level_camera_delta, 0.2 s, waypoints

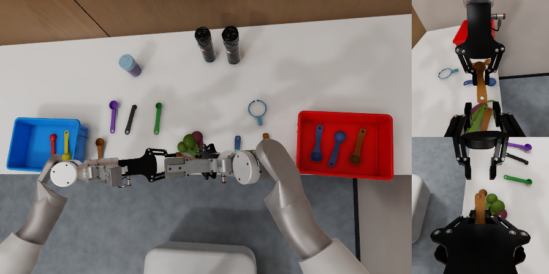R -144 739 72, -59 80 13, -5 -19 98, 15. L -214 725 66, 93 34 12, 5 19 -98, 32. Camera 861, -16 97 18, 99 17 0

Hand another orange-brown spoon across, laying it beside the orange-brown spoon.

R500499501500500500485 L504502501500500500501
